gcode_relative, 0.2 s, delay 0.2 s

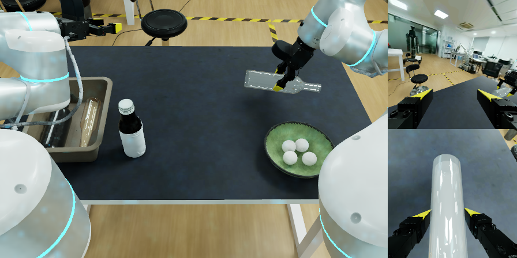R 895 -286 50, 7 37 -93, 98 -20 -1, 61. L 925 252 257, 72 -63 -30, -60 -78 18, 82. Camera 44 17 789, 66 -2 -75, -1 -100 1

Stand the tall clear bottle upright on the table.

T1 G91 G1 X-1.0 Y0.6 Z9.8 A0.0 B0.0 C0.0 S20.4
